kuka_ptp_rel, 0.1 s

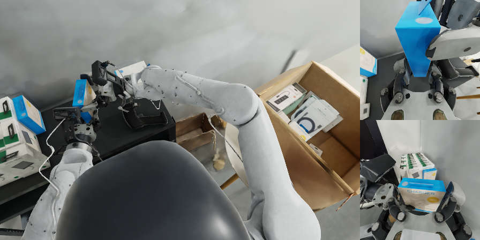R joints -160 72 142 -58 9 -39 -29, 606 52 460, 29 96 3, 96 -29 1, 119. L joints 41 -57 -40 -107 45 29 -30, 580 58 382, 90 -39 -21, -40 -92 0, 37. Camera 77 -36 1081, 41 -22 -88, -48 -88 0

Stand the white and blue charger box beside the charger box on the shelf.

R: PTP_REL {A1 0.54, A2 -1.52, A3 -0.22, A4 -1.60, A5 -0.83, A6 -0.03, A7 -0.53}
R: GRIP(119.5)
L: PTP_REL {A1 0.53, A2 1.18, A3 -1.14, A4 1.09, A5 -1.16, A6 -1.83, A7 1.51}
L: GRIP(30.0)
